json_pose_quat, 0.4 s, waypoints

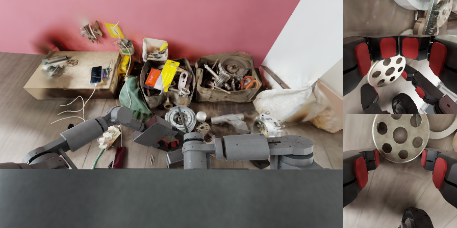R 351 -62 21, 4 1 -100, 30 -95 0, 106. L 474 -55 31, 0 -66 -75, 24 -73 64, 1. Base. Camera 140 -2 948, 51 0 -86, 0 -100 0
{"right": {"position": [0.351, -0.062, 0.021], "rotation": [0.004, -0.988, -0.151, -0.019], "gripper": 0.106}, "left": {"position": [0.474, -0.055, 0.031], "rotation": [0.351, 0.929, 0.112, -0.043], "gripper": 0.001}, "base": [0.000, 0.000, 0.000]}

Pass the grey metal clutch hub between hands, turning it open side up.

{"right": {"position": [0.365, -0.059, 0.021], "rotation": [0.006, -0.988, -0.147, -0.039]}, "left": {"position": [0.470, -0.059, 0.033], "rotation": [0.350, 0.929, 0.111, -0.041], "gripper": 0.000}}
